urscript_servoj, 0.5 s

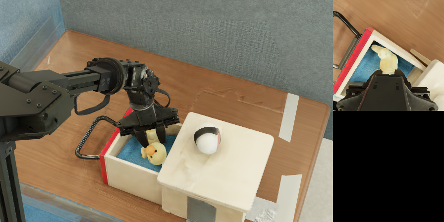R joints -3 9 29 -10 47 -33, 298 -32 83, 5 -14 -99, 60 -79 14, 18. Camera -190 -299 800, 58 29 -76, 44 -90 0
servoj([-0.0451, 0.1501, 0.5003, -0.1674, 0.8256, -0.5783])
rq_move(166)

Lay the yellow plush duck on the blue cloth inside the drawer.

servoj([-0.0350, 0.1885, 0.5057, -0.1745, 0.7922, -0.5676])
rq_move(200)
